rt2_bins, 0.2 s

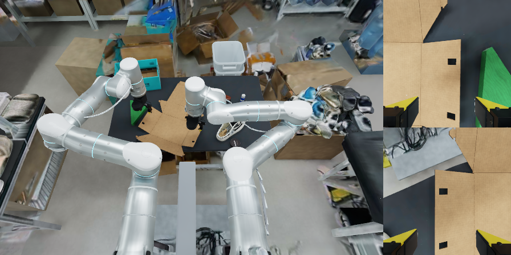R 590 -16 134, 0 1 -100, 39 92 1, 68. L 739 336 129, 0 0 -100, 39 92 0, 67. Camera -117 -18 1266, 53 2 -85, 0 -100 -2

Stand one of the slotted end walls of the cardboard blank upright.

0 128 128 124 128 128 128 51 128 128 124 128 128 128 54
